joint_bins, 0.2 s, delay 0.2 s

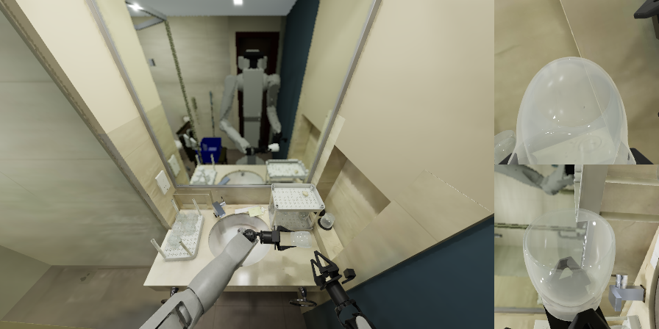R joints 39 -4 -7 112 -87 -21 18, 377 -229 295, 95 30 -4, -2 -7 -100, 89. L joints 17 16 -46 -72 16 -36 54, 460 -155 289, -10 -99 8, -94 6 -35, 59. Torso joints -47. Base. Camera 153 61 983, 79 1 -61, 0 -100 0

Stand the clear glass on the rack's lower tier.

116 128 131 126 128 128 124 254 128 128 128 128 128 128 128 131 128 128 128 128
